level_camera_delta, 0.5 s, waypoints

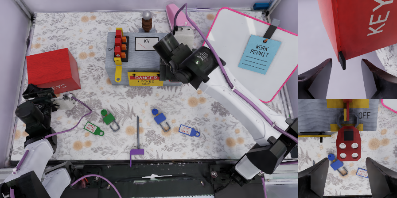R 90 674 311, 1 84 54, 100 0 -1, 61. L -422 774 284, -22 38 90, 10 92 -37, 45. Camera 893, 0 95 31, 100 0 0

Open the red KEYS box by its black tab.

R500500500500500500501 L496483509504499502483
